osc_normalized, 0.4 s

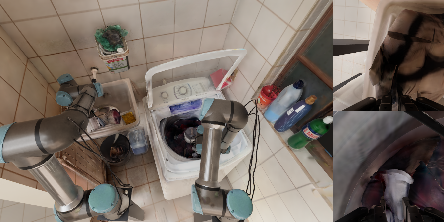R 434 -226 359, -14 -5 -99, 60 79 -12, 30. L 482 512 769, -20 -26 -94, 84 46 -30, 11. Camera -105 14 1737, 56 2 -83, 4 -100 0

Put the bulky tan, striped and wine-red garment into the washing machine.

[0.006, 0.003, -0.024, 0.000, 0.000, 0.000, 1.00, -0.006, -0.002, -0.002, 0.000, 0.006, 0.000, 1.00]
